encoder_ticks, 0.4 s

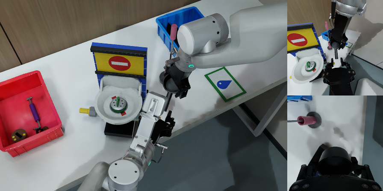R joints 108 10 -123 -70 -127 -48 -40, 543 -50 179, 27 -1 -96, -96 2 -27, 59. L joints -46 49 74 -103 -60 8 3, 479 24 164, 60 -70 -38, -76 -65 2, 31. Camera 151 252 830, 50 -26 -83, -46 -89 0
3274,2158,645,1253,598,1502,1596,59,1529,2607,2888,877,1371,2137,2080,31

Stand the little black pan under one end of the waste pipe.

3274,2158,645,1253,598,1502,1596,42,1530,2597,2886,883,1381,2135,2083,32
